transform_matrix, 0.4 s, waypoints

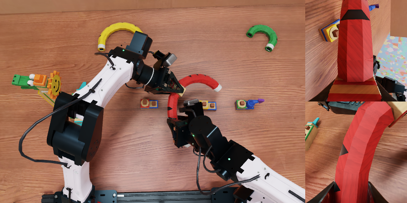R 234 -36 132, 61 53 -59, 34 -85 -40, 30. L 328 -52 148, -24 -83 -51, -21 -47 86, 31. Camera 19 24 908, 34 1 -94, -2 -100 -1
right matrix: 0.716 0.340 0.610 0.234 -0.044 -0.850 0.525 -0.036 0.697 -0.403 -0.594 0.132; gripper: 0.030
left matrix: 0.949 -0.211 -0.235 0.328 -0.309 -0.467 -0.828 -0.052 0.065 0.859 -0.509 0.148; gripper: 0.031

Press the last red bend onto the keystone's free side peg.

right matrix: 0.685 0.224 0.693 0.251 -0.131 -0.898 0.420 -0.059 0.716 -0.379 -0.586 0.135; gripper: 0.000
left matrix: 0.944 -0.178 -0.279 0.312 -0.331 -0.482 -0.812 -0.050 0.010 0.858 -0.513 0.149; gripper: 0.000
